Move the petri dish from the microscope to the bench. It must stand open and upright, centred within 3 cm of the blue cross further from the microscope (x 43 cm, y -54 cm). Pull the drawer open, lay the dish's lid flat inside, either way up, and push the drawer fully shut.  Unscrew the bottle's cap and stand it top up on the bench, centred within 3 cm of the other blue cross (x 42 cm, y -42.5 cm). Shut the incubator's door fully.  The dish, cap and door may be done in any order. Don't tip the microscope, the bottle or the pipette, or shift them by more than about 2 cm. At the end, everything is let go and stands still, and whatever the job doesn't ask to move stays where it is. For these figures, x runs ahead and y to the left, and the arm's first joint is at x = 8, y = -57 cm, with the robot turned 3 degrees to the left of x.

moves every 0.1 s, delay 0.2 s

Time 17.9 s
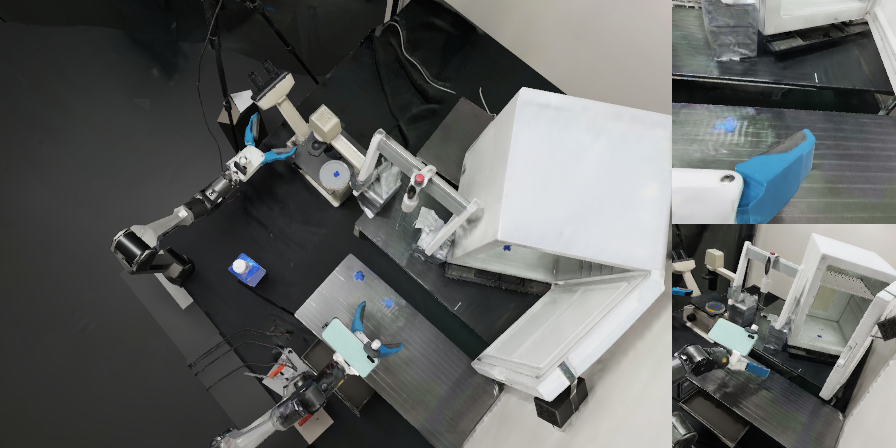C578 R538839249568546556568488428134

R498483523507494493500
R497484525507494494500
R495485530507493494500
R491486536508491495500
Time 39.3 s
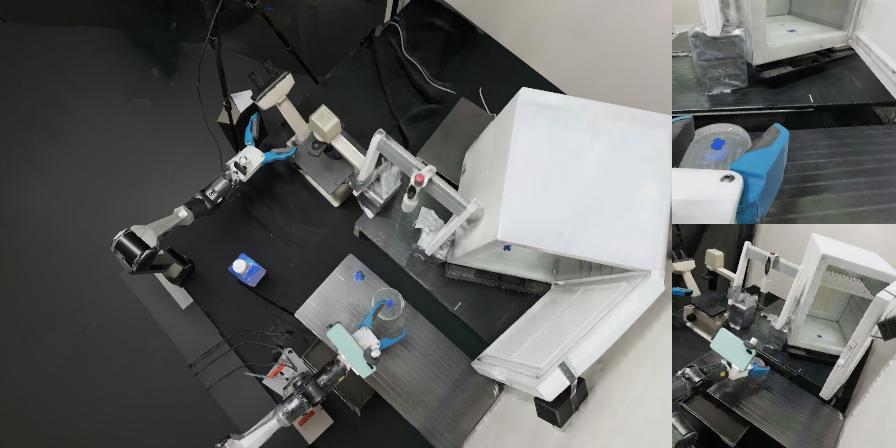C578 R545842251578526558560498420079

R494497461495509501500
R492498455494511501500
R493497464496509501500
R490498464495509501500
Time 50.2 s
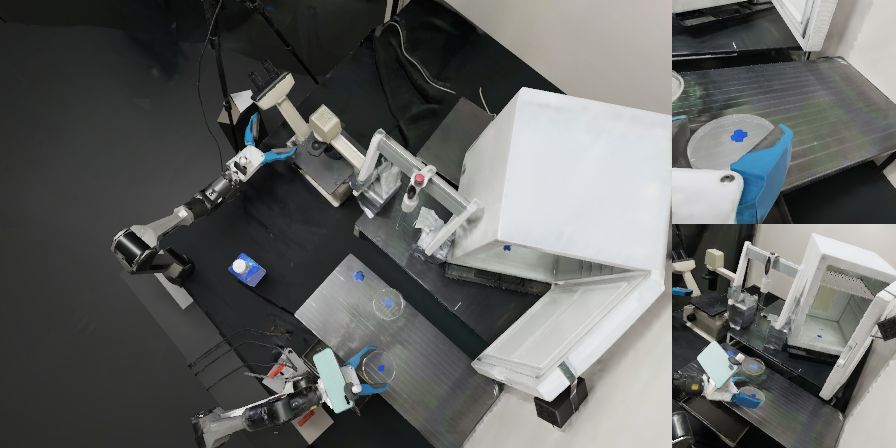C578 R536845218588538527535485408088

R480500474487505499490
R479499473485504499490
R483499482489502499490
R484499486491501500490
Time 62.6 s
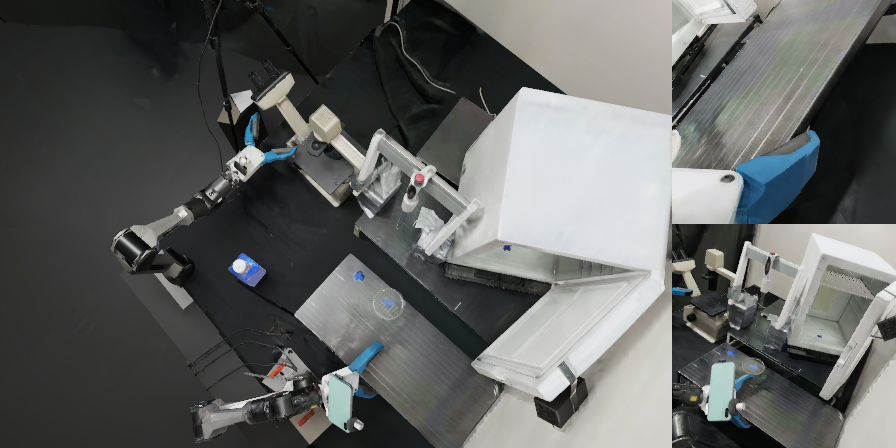C578 R536854217589542519493554416144

R503498507503499499500
R503498507503499498500
R502498507503498498500
R502498507502498498500
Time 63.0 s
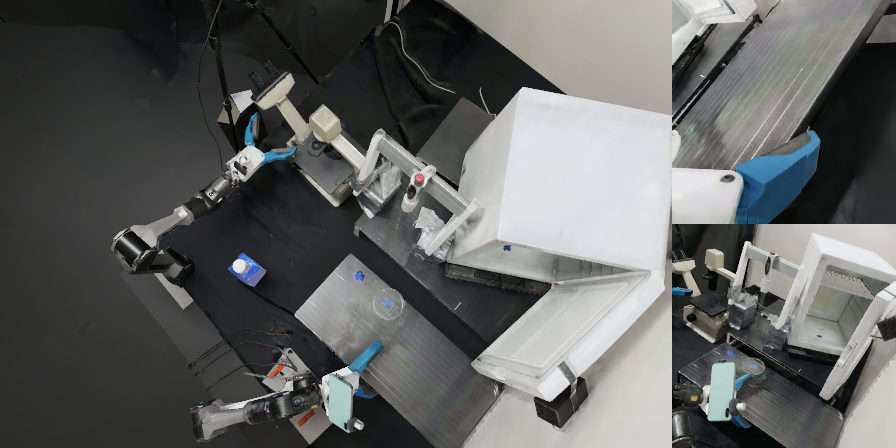C578 R537854217589542519492554416145

R502498507502498498500
R503498507502499498500
R502498507503499499500
R502498507503499499500
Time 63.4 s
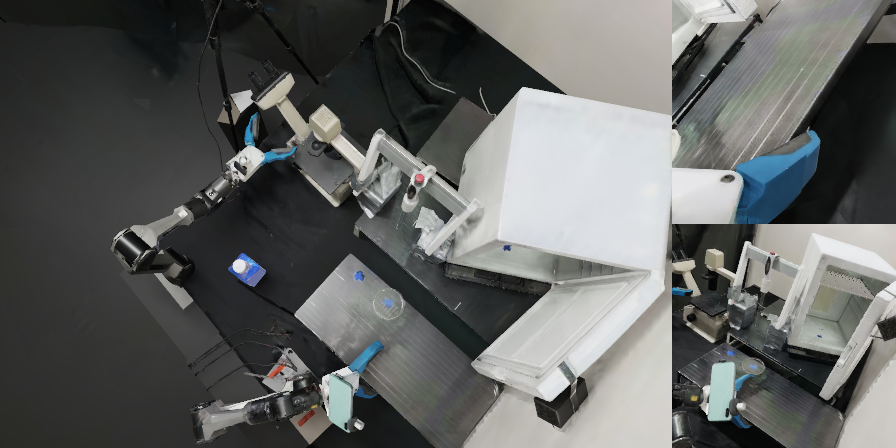C578 R536854217589542519493554416145

R502498506503498499500
R502498506503498499500
R502497507503499499500
R502497506503499498500
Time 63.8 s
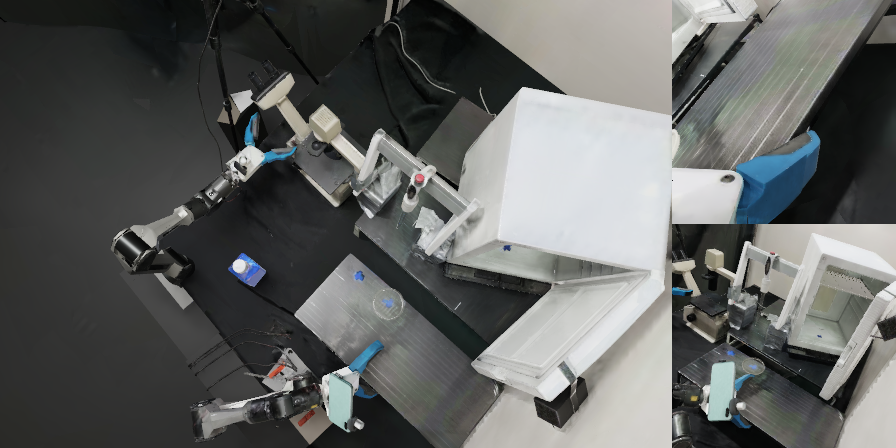C578 R537854217589542519493553416145

R502497507503499498500
R502497507503499499500
R502497506503499499500
R502497506503499499500
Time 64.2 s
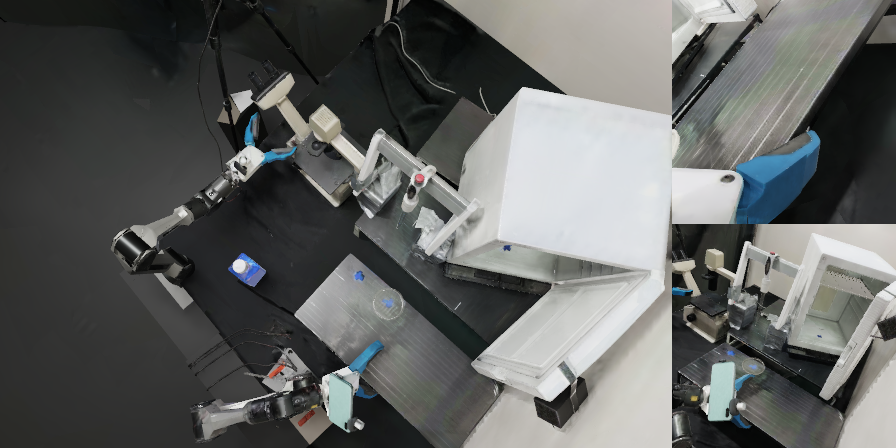C578 R537854217589542519493553416145

R502497506503499499500
R502497506503499499500
R502497506503499499500
R492482491502505498500
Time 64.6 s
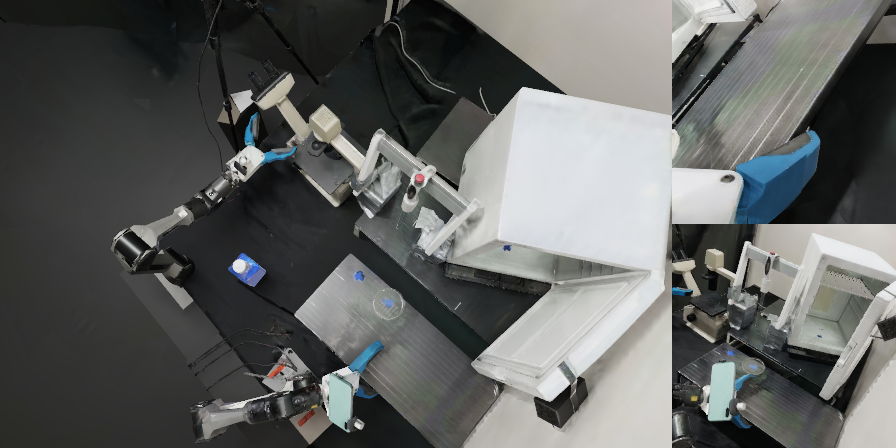C578 R537854217589542519493553416145

R482468475501511498500
R481467489498502499491
R483476508493491501491
R488488524490482502489
R491494530488478503493
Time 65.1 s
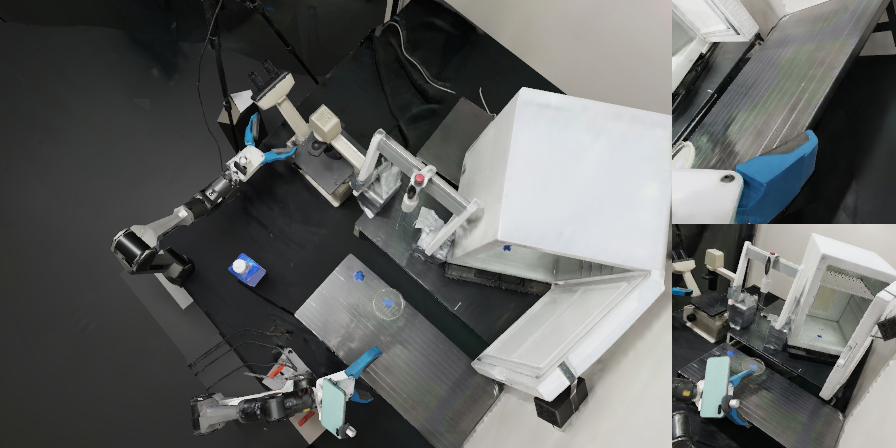C578 R533845215590539517491556417139

R490495533488477502490
R489495533488477502493
R488495532488478501490
R487495533488477501493
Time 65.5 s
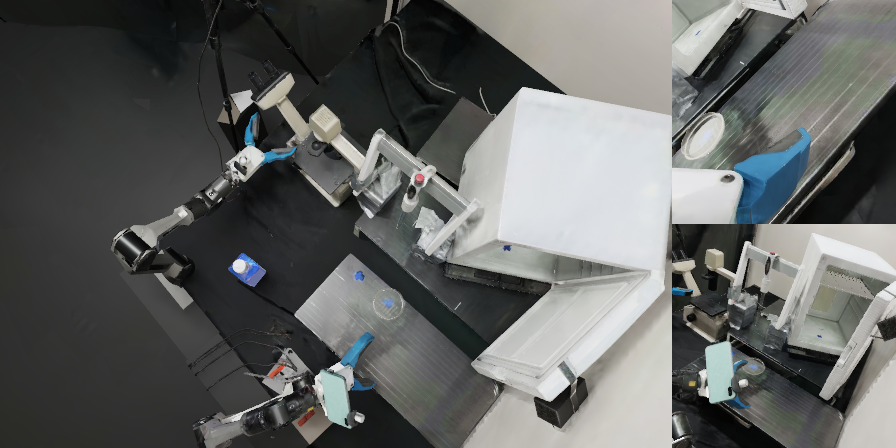C578 R531842224584543533509549413127

R484495534489476500491
R481496536489476501494
R480497533489477500493
R478497531488477500500
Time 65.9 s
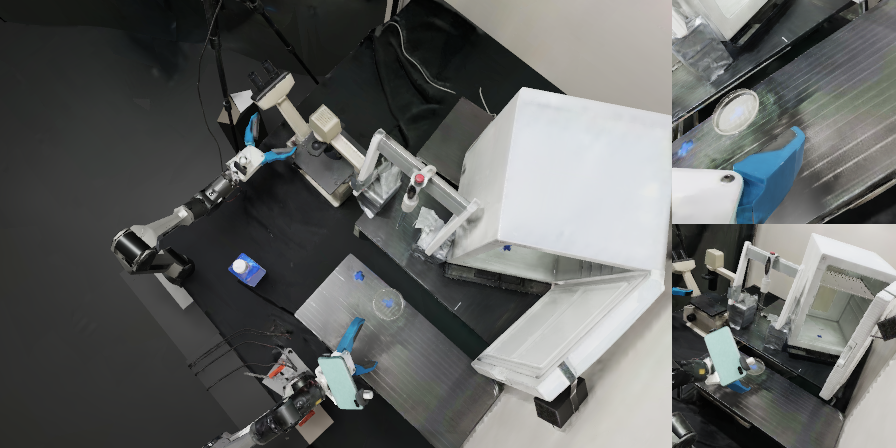C578 R526839238571548551535540415113

R473498532489477500495
R470499532490477501500
R477501522492484501500
R476501520492485500500
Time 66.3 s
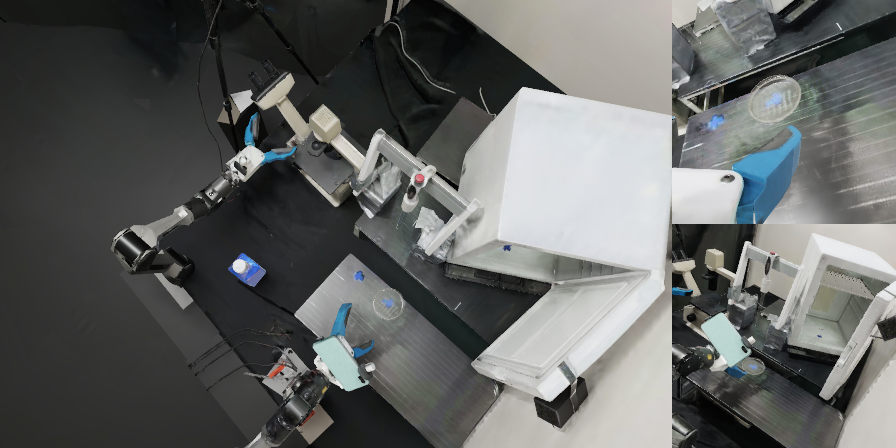C578 R521837249559552561553532422107

R473501521492484500500
R478500516492487499500
R477500515492487498494
R475501516492486498494
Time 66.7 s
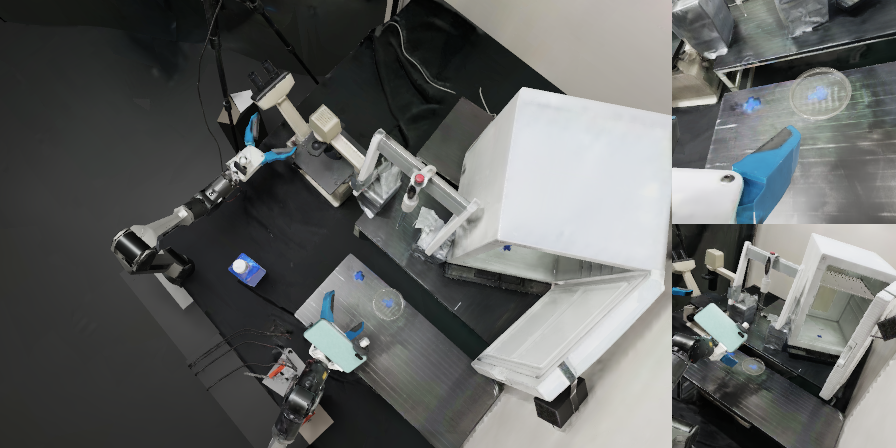C578 R510836260542558570571528435106

R477501514492487498500
R474501514492487498500
R471501514492486497500
R471501513493486496500
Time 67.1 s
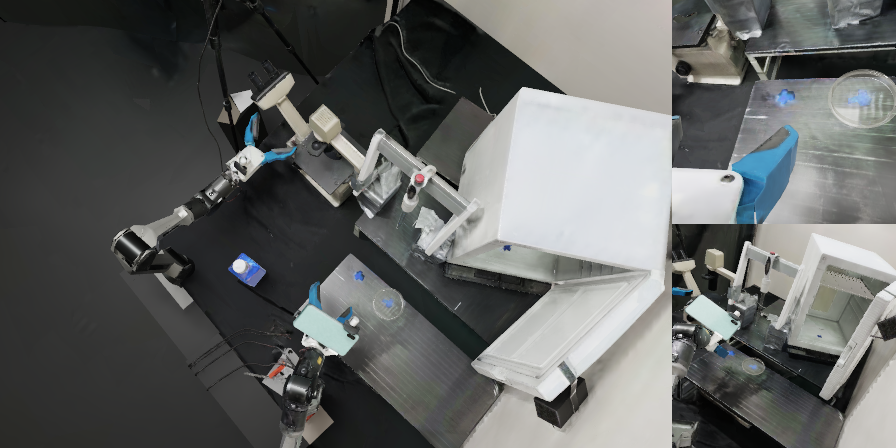C578 R501836267530562573581524446100

R471502512493487496494
R469502510493486495494
R468502510493486495500
R467502508494487495500
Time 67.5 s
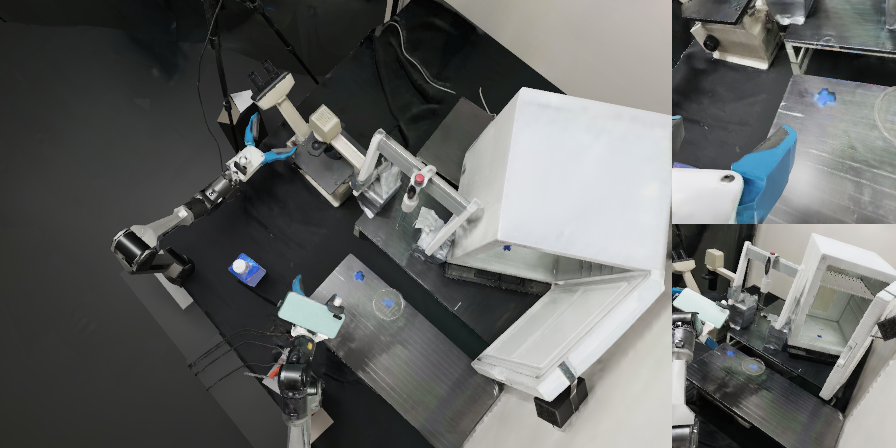C578 R489835274518565574590519460096

R466502507494487495500
R466502506494487494500
R479502503495491495500
R479502500496492495495
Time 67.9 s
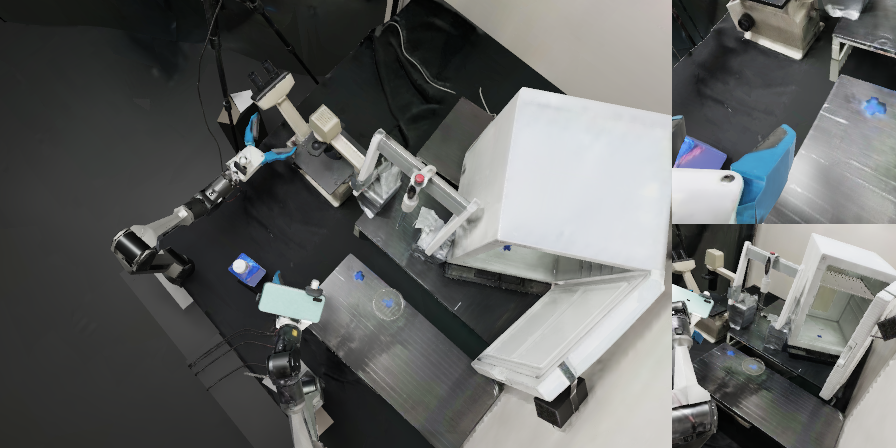C578 R475836278507569572596515476095

R475503499496491494495
R468501499496488493500
R478501500497491494500
R478502498497492494500
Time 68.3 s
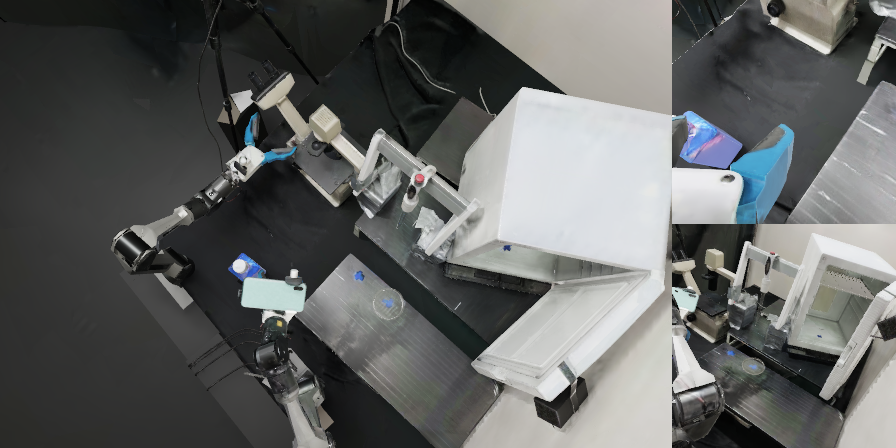C578 R463837280500571570599511489090

R475503496497491494500
R471502495497490493500
R479502496498492494500
R484501495498494494495
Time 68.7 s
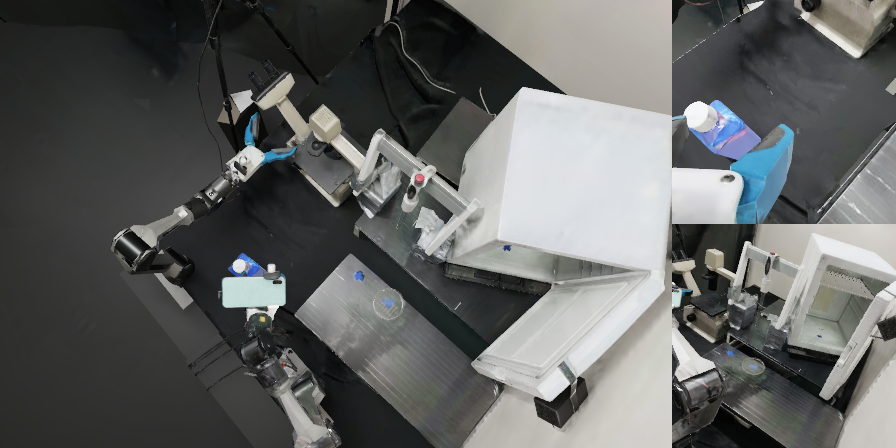C578 R451838281494573568600507501090

R488501495499495495495
R490501495499496495500
R493501496499496495500
R497500497499497495500
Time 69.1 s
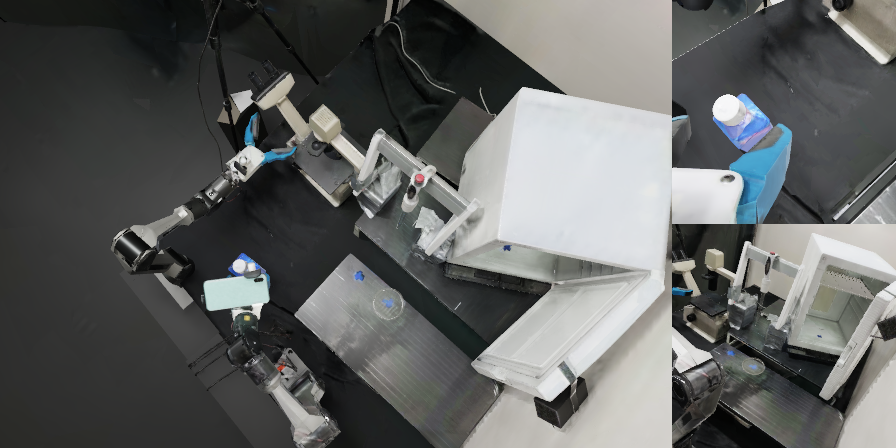C578 R441838279490574566599504511086

R500500497499498495500
R502500497499499495500
R503500498499499495500
R503500498500499496500
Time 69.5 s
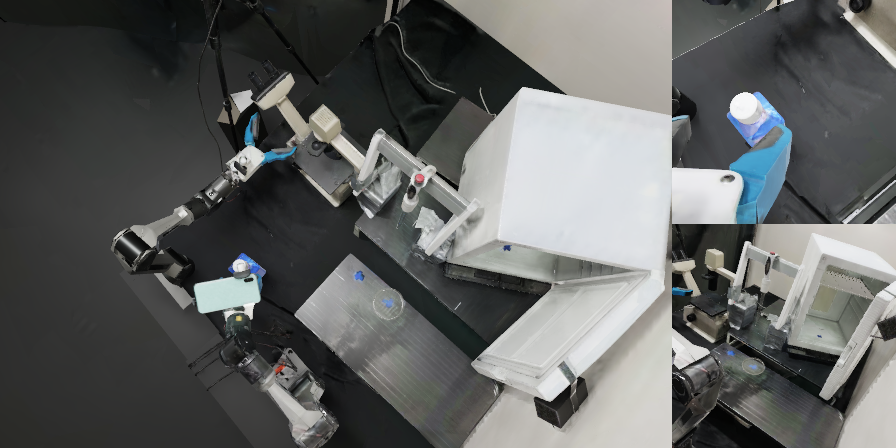C578 R436839278487575565599503516086

R503500498500499496500
R505500499500500496500
R508500500500501496500
R510499501500501496500
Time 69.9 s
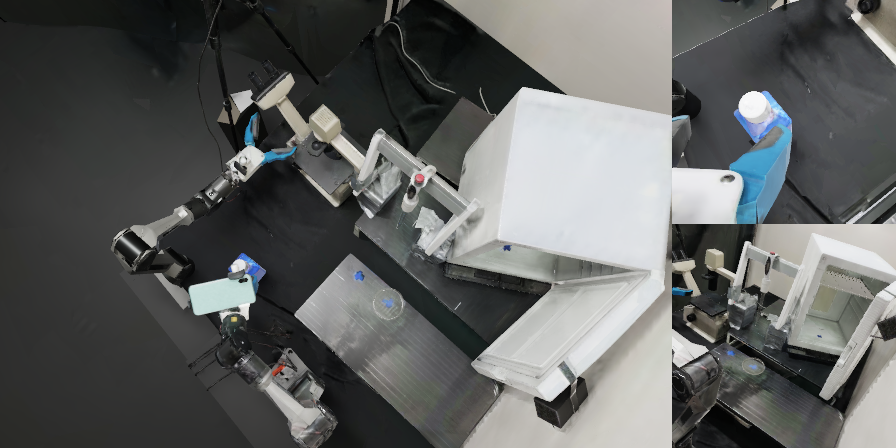C578 R433839278486575565598502518086

R511499501500501497500
R512499500500501497500
R512499500500501497500
R510499500499501497500
R508499500
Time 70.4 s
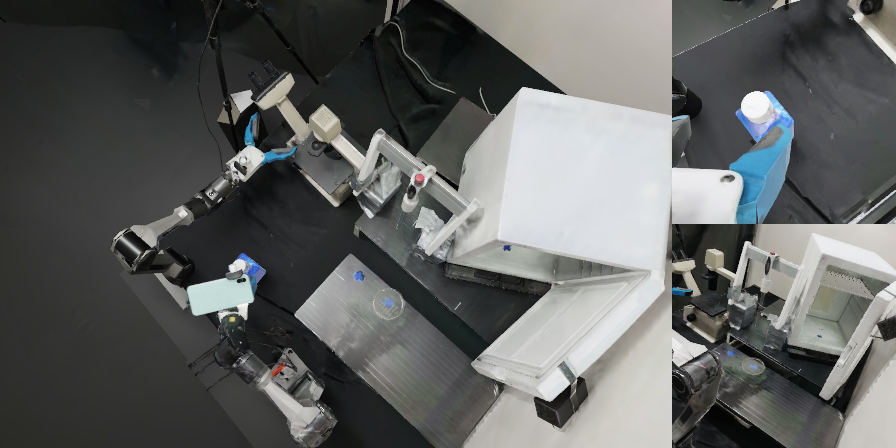C578 R433839277487575565598501519086

R505498501
R502500500
hold
hold
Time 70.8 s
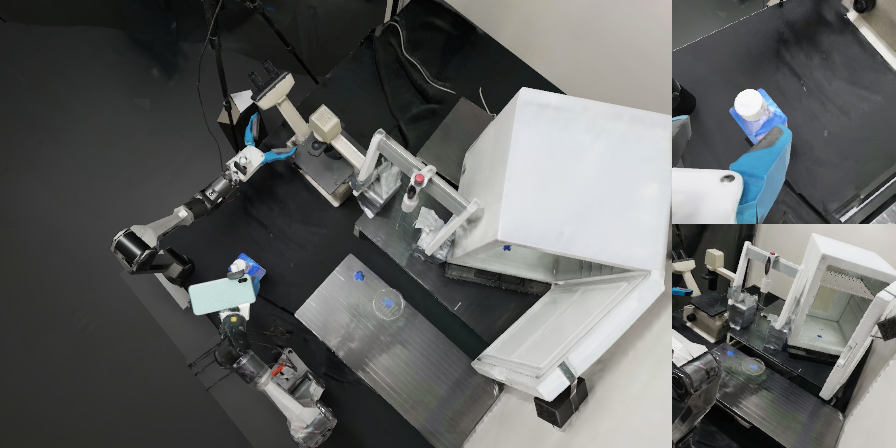C578 R435839277489576564598499518086

hold
R498510511499502500492
R496518520498503500492
R493523525497504500495
R492517518498502501500
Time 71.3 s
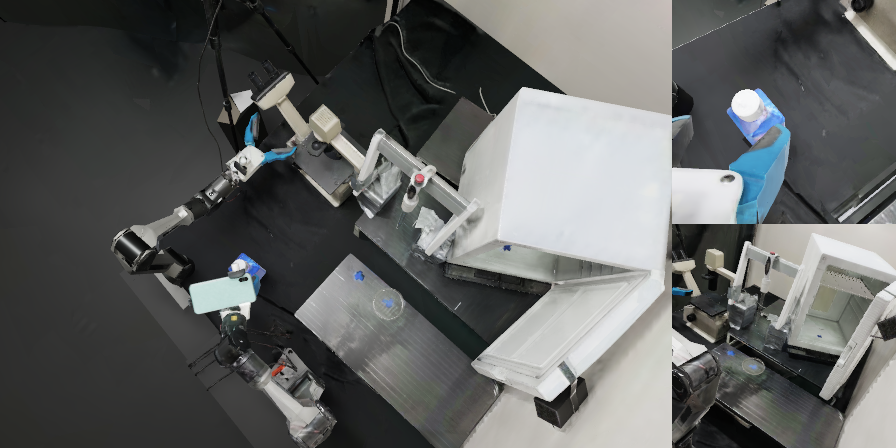C578 R435840279490576564599498517080

R491515514498501502492
R491512512498501503492
R491512512498502502500
R491512510498501502500
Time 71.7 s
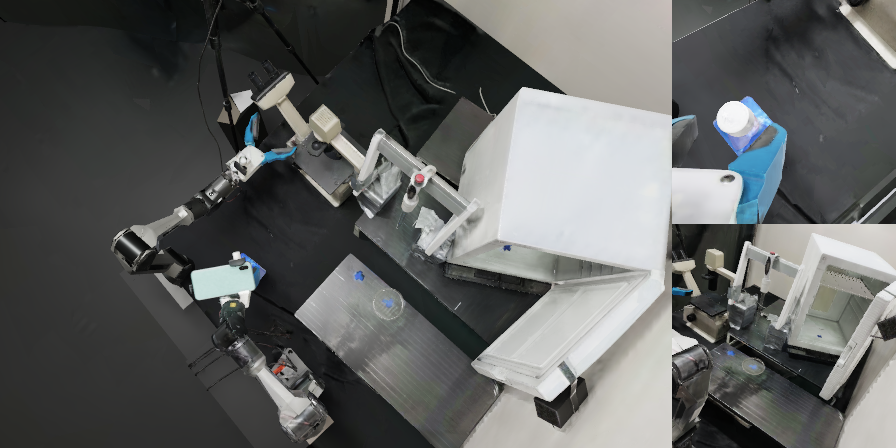C578 R435846285494578563599497513072

R491509509498501502500
R492506508499501503500
R491506507499501503500
R491506506499501503500
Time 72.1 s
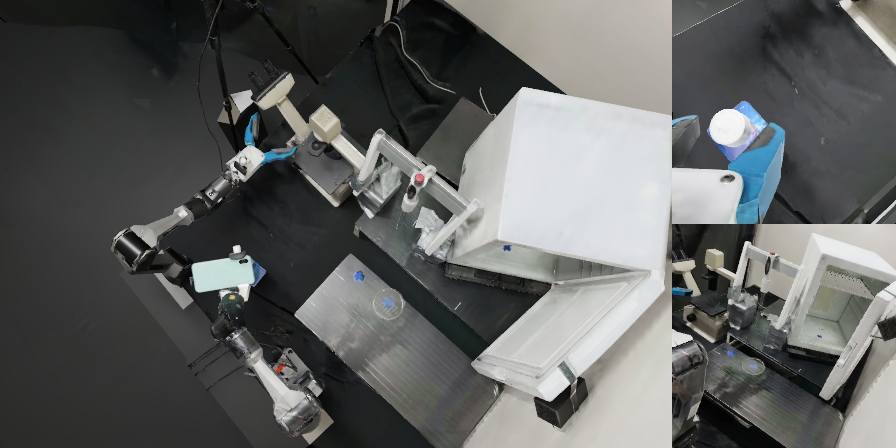C578 R435849288495579561599497512070

R491506506499501503500
R492505505499500503500
R493502503499500503500
R493501501
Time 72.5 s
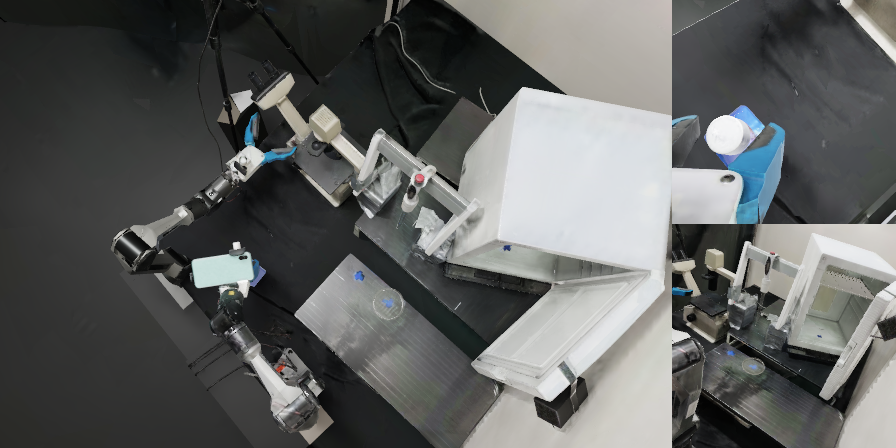C578 R434852291496580560599496511070

R493500500
R493501499
R494501499
R494500499
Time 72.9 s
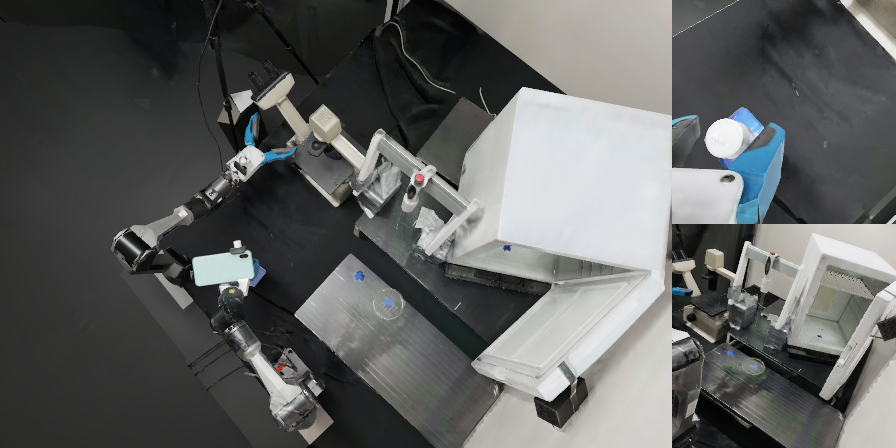C578 R434852291496580560599498510070

R496500500
R498500500
hold
hold
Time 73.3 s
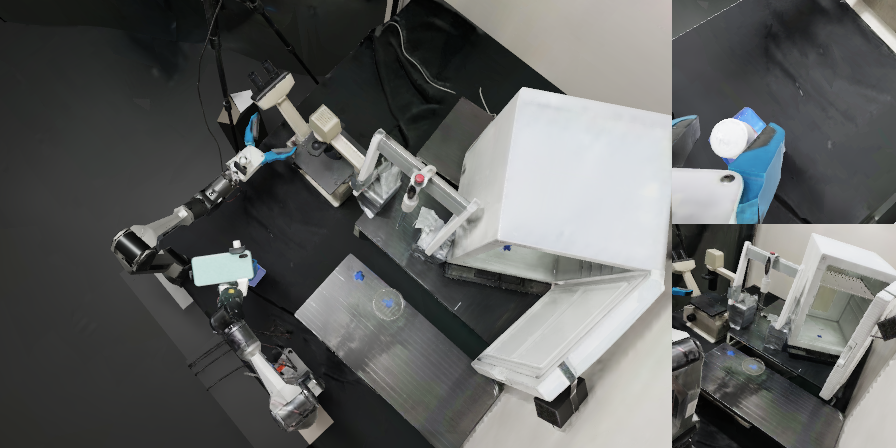C578 R432852291494580560599499511070

hold
R500500500500500500460
R500500500500500500460
R500500500500500500472
R500500500500500500490
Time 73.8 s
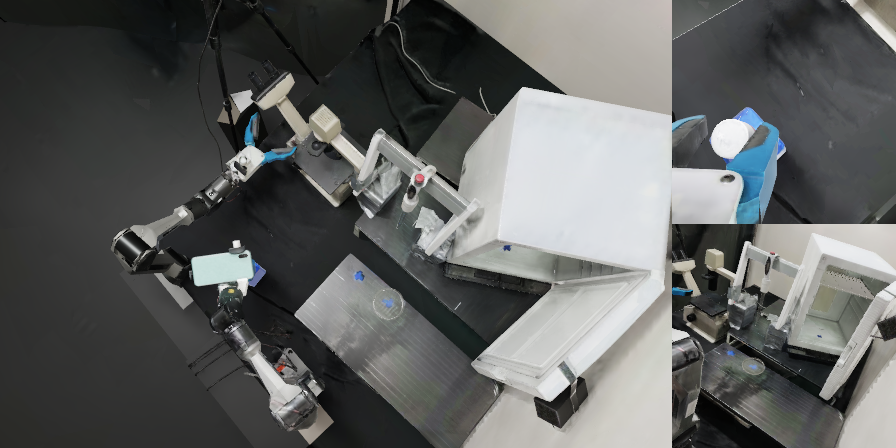C578 R432852291494580560599499511047

R499500500500500500490
R499500499500500500490
R499500499500492500490
R499500500500484500490
R498499499500476500490
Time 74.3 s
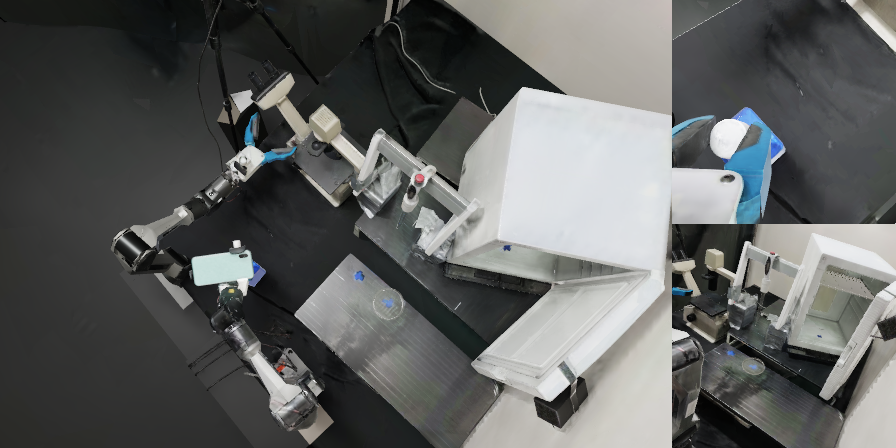C578 R432852291494580560599499511038

R498500498501474500490
R498500498501473500490
R498499498501473500490
R499499498501473500490
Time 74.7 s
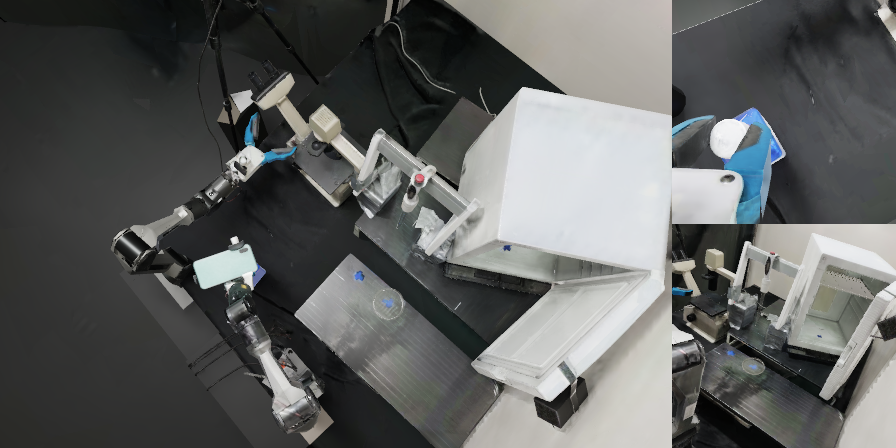C578 R432852292480581556594500534038

R499499498501473500490
R499499498501474500490
R499499498501474500490
R499499498501482500490
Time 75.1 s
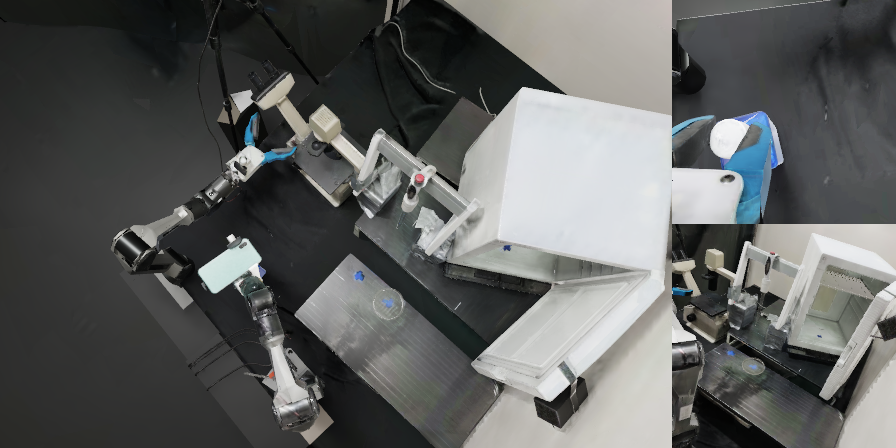C578 R431852291463580547580502560038

R500499499501490500490
R501499500501496500534
R501499500500499500534
R501499500500499500524
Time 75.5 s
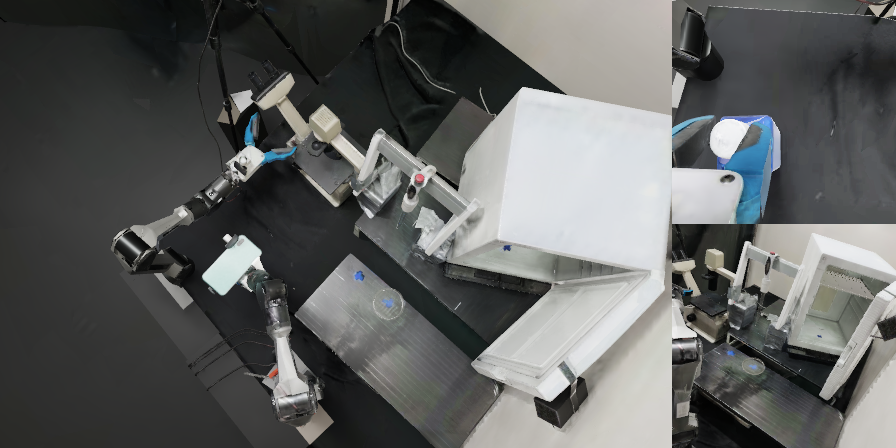C578 R431852291455580540568502574043

R500500499499499500505
R501501498
R500501497
R500501497
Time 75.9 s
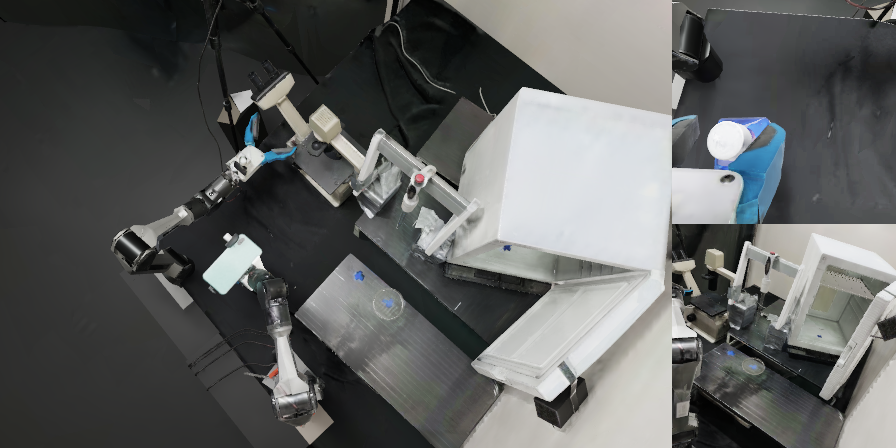C578 R431851292454579540567501574071

R500501498500508500500
R501500500500517500500
R502500501500524500500
R503498502501526499500
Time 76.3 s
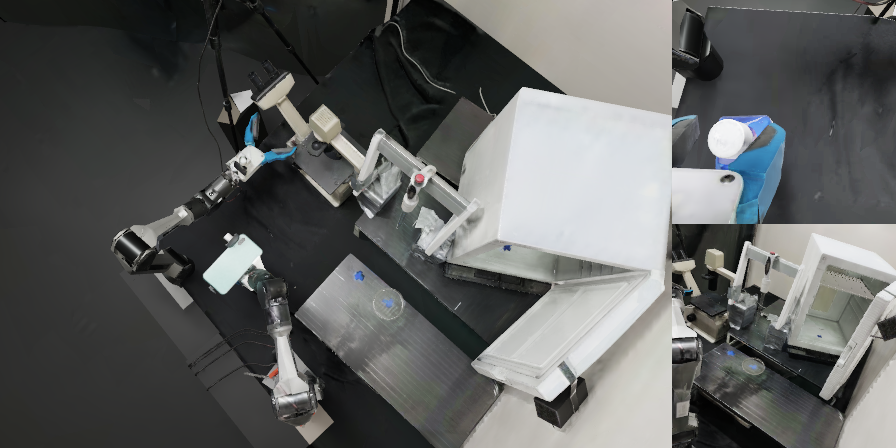C578 R431852291456580540570502572071

R505497503502527499500
R505496503503528500500
R506496503503528500500
R506495504503527500500
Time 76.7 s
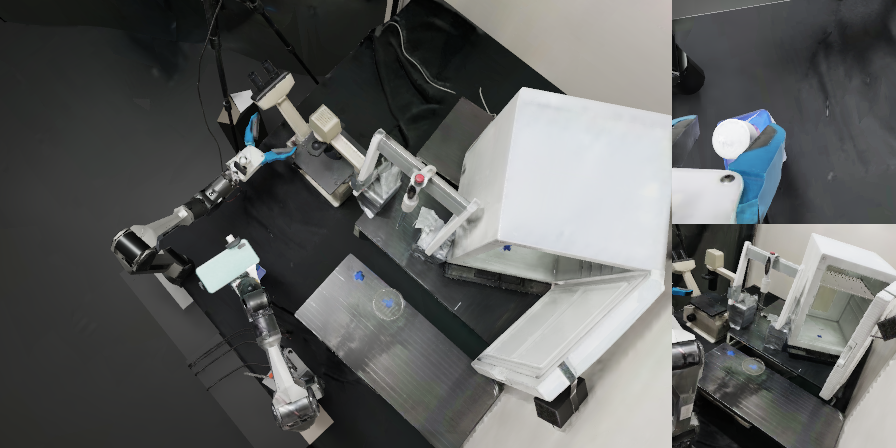C578 R430853290470581549586501551071

R505495504503527500500
R505495503502527500500
R505496503502519500460
R505498504502511500460
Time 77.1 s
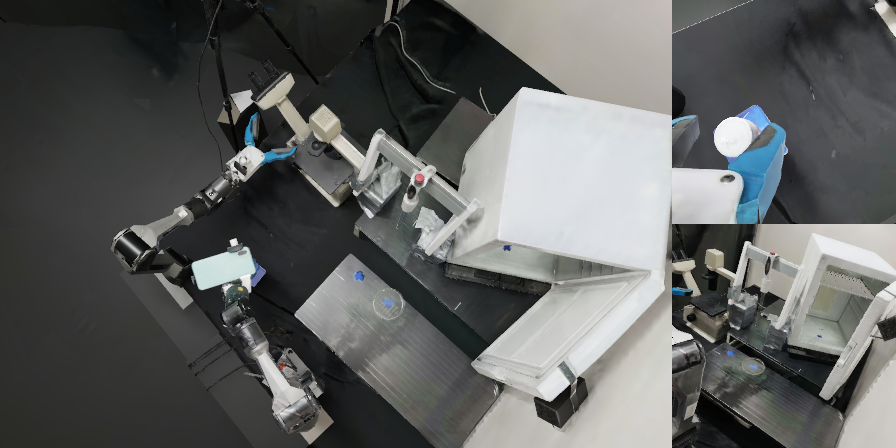C578 R431852290486581557597500524071

R504498503502504499470
R501498503501502500489
R499498502501501500490
R499498503501500500490
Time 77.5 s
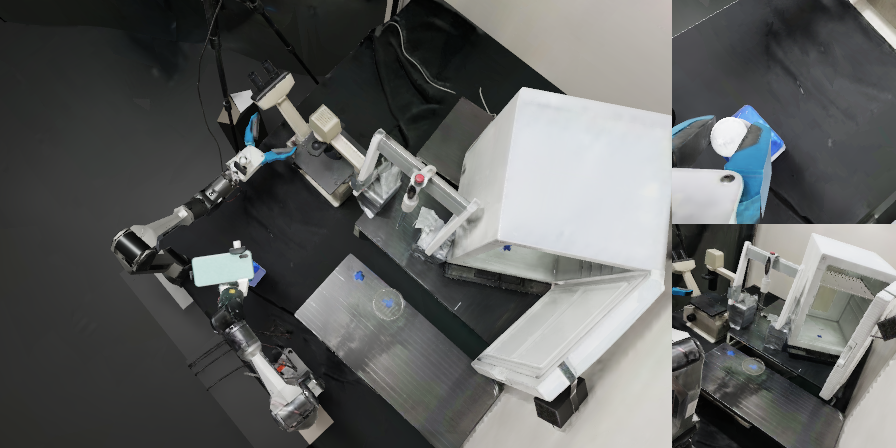C578 R433852290494581559599499511038

R499498502
R499498502501491500490
R498498502501483500490
R497498501501476500490
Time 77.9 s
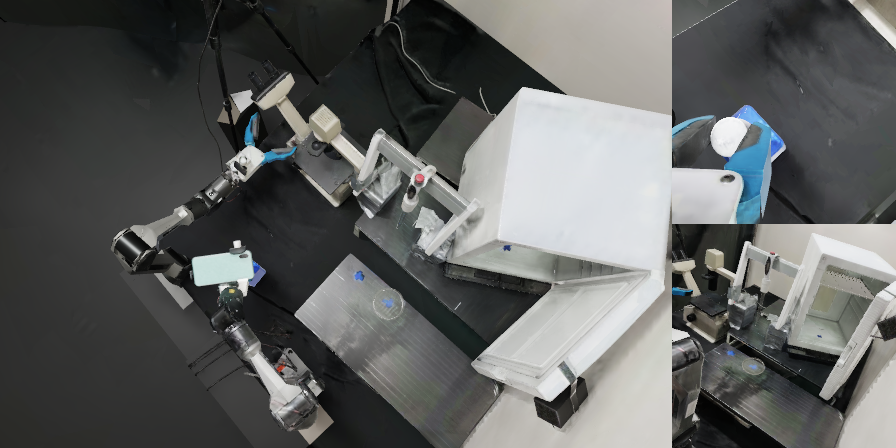C578 R433852291494581559599499511038

R497498500502474500490
R498498500502473501490
R498498500502473501490
R498498500502473501490
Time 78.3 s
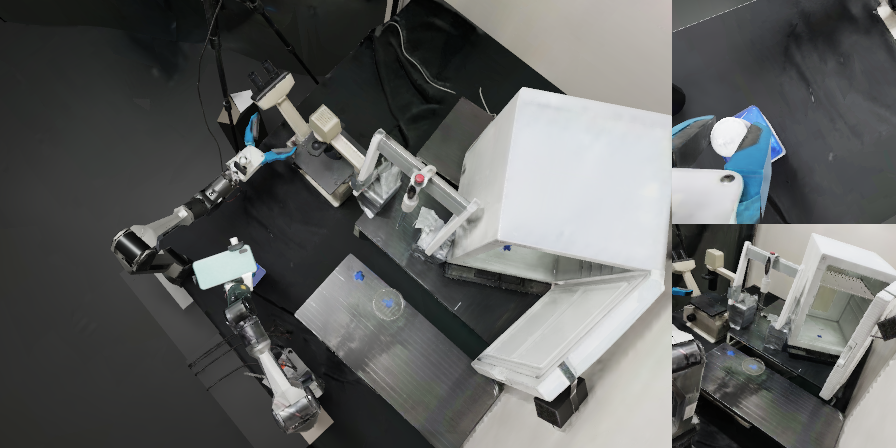C578 R432852291480581555594500534038

R497497500502473501490
R497498500501473501490
R497498500501473501490
R498497501502482501490
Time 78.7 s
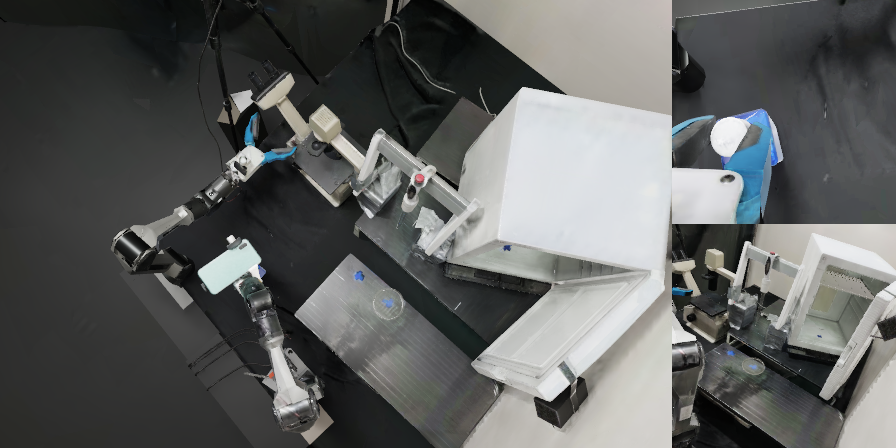C578 R431852291464581547580501560038

R499497502502490501490
R499492502501496501490
R499488502
R499489502
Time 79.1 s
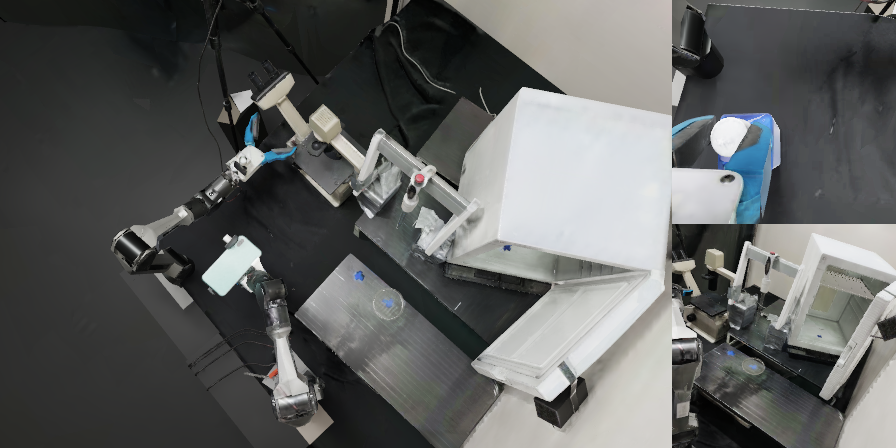C578 R431852290456580539568501574038

R500492502
R500496503
R500497503
R499497503
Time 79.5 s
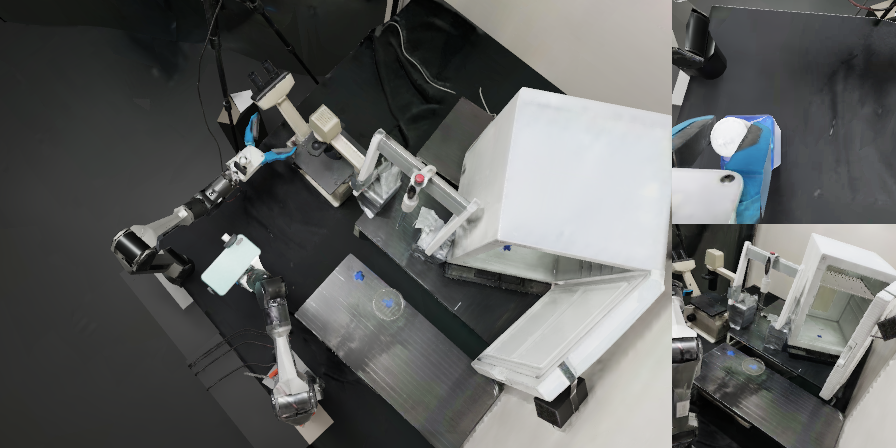C578 R431849290455581539566501575038

R499497502
R500497502
R500497503
R500497502
R499498502
R499498502
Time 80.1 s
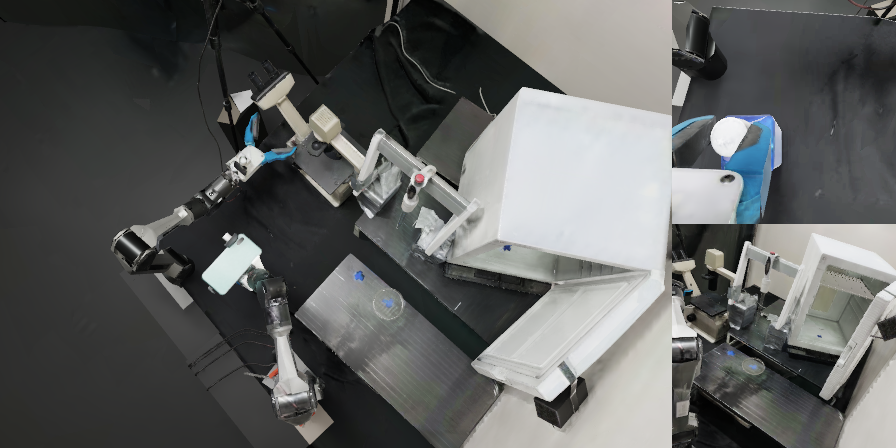C578 R431849290454580538567502574038

R500499502
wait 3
R509487504500509500490
R518474506500516500490
R532478508500521499490
